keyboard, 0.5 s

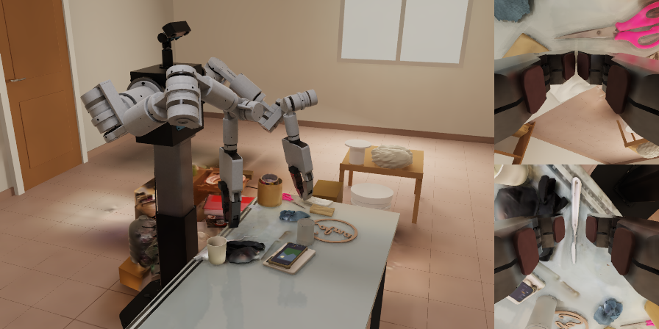R -61 815 1593, -1 100 0, -31 -1 95, 41. L 260 860 1924, 22 97 10, -44 0 90, 19. Camera 895, 0 34 94, 100 0 0

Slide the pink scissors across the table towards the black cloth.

R> x1 L> d1 f4 s1
